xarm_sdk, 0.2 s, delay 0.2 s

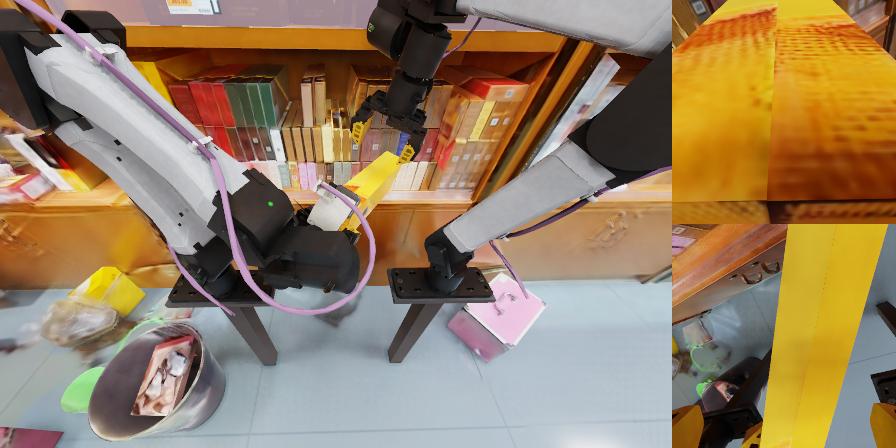R 175 -97 734, 18 20 -96, -41 -87 -26, 81. L 66 -11 627, 81 -47 -33, -56 -80 -22, 49. Camera -252 5 928, 73 -3 -69, -2 -100 1
right.set_servo_cartesian([174.7, -97.3, 734.1, -164.9, -4.1, -26.2])
right.set_gripper_position(737)
left.set_servo_cartesian([66.3, -10.8, 626.9, -146.9, -66.5, -65.6])
left.set_gripper_position(450)

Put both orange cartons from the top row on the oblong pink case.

right.set_servo_cartesian([159.8, -88.5, 731.0, -167.2, -0.5, -31.7])
right.set_gripper_position(733)
left.set_servo_cartesian([72.6, -6.4, 638.3, -139.3, -69.6, -71.1])
left.set_gripper_position(80)
